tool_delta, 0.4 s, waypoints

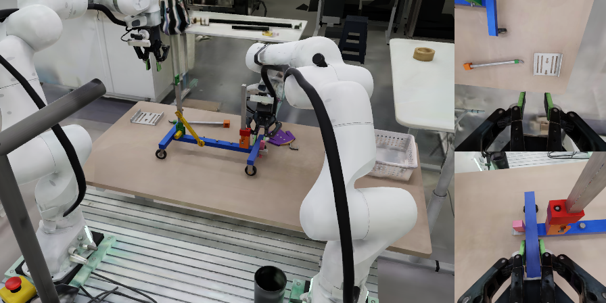R 112 767 1204, -22 70 -68, -96 -1 30, 23. L -285 594 1483, -1 100 0, -97 -1 22, 34. Camera 829, 0 55 83, 100 0 0

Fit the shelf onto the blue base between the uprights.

R500500500500500500477 L499498664501500500486
